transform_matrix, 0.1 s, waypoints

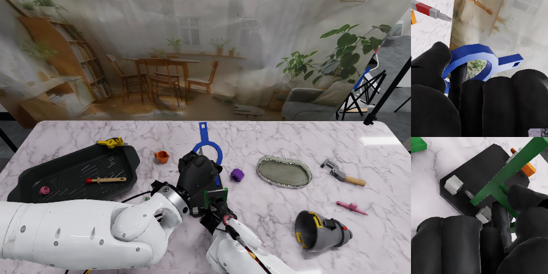R 421 -45 63, 97 23 0, 0 2 100, 12, tips -11 -137 183, 2 -158 189, -24 -135 99, -2 -129 88, 10 -129 84. L 452 4 199, 64 -1 -77, 60 -61 52, 10, tips -7 147 193, 3 156 181, -23 135 90, -9 132 79, 7 126 76. Camera 96 -11 705, 68 0 -73, 0 -100 1
right matrix: -0.229 -0.003 0.973 0.421 0.973 0.015 0.229 -0.045 -0.015 1.000 0.000 0.063; gripper: 0.012; thumb: -0.011 -0.137 0.183; index: 0.002 -0.158 0.189; middle: -0.024 -0.135 0.099; ring: -0.002 -0.129 0.088; little: 0.010 -0.129 0.084
left matrix: 0.473 0.603 0.642 0.452 0.794 -0.608 -0.014 0.004 0.382 0.516 -0.766 0.199; gripper: 0.010; thumb: -0.007 0.147 0.193; index: 0.003 0.156 0.181; middle: -0.023 0.135 0.090; ring: -0.009 0.132 0.079; little: 0.007 0.126 0.076

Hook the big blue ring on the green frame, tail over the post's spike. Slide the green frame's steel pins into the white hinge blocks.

right matrix: -0.235 0.000 0.972 0.420 0.972 0.011 0.235 -0.043 -0.011 1.000 -0.003 0.058; gripper: 0.000; index: 0.002 -0.159 0.189
left matrix: 0.478 0.597 0.644 0.451 0.791 -0.612 -0.019 0.004 0.382 0.518 -0.765 0.199; gripper: 0.000; thumb: -0.007 0.148 0.193; index: 0.003 0.157 0.181
